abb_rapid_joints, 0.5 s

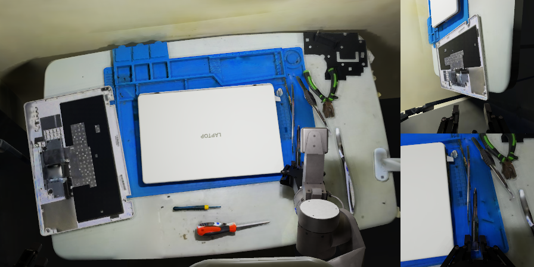R joints -33 3 -12 -120 17 46 -31, 306 -199 19, 58 -10 -81, -17 -98 0, 14. L joints 68 11 -34 -114 68 -42 3, 180 342 83, 78 -30 -54, -56 3 -83, 39. Camera 99 38 1147, 26 -3 -97, -12 -99 0
T_ROB_R: MoveAbsJ [-33.0,3.3,-12.0,-119.9,17.5,45.7,-31.3], vmax, fine, tool0;
T_ROB_R: g_MoveTo 14.0;
T_ROB_L: MoveAbsJ [67.8,10.8,-33.5,-113.9,68.2,-41.9,3.2], vmax, fine, tool0;
T_ROB_L: g_MoveTo 39.5;

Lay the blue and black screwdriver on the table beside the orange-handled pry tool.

T_ROB_R: MoveAbsJ [-33.7,4.0,-12.7,-125.8,20.7,50.5,-35.2], vmax, fine, tool0;
T_ROB_R: g_MoveTo 0.0;
T_ROB_L: g_MoveTo 39.7;
